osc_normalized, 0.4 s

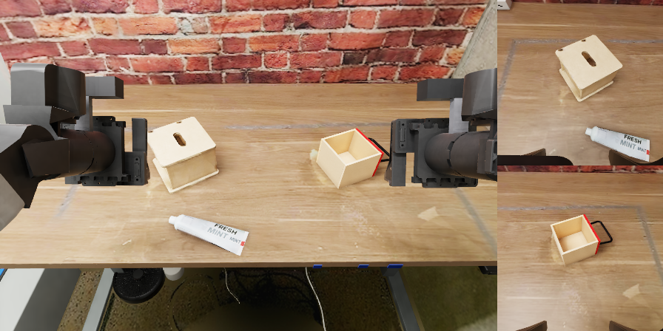R 347 -258 224, 74 -1 -67, 0 -100 1, 72. L 344 234 228, 75 -2 -67, -2 -100 1, 74. Camera 2 17 608, 70 1 -72, 1 -100 0

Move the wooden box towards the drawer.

[0.615, -0.086, -0.127, -0.005, -0.180, 0.242, -0.45, 0.675, -0.166, -0.088, -0.028, -0.161, 0.352, -1.00]
